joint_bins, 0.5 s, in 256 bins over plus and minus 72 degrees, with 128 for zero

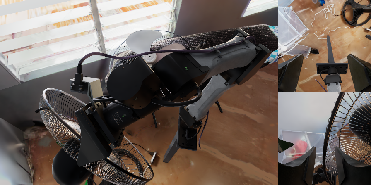R joints 41 72 84 -36 9 58, 286 -54 367, 78 48 -40, 4 -68 -74, 39. L joints 11 86 110 -88 6 11, 276 356 305, 44 -1 -90, -1 -100 0, 87. Camera 157 12 756, 10 -51 -85, -98 -18 0

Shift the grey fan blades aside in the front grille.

130 123 139 103 138 131 114 128 128 128 128 128 128 255
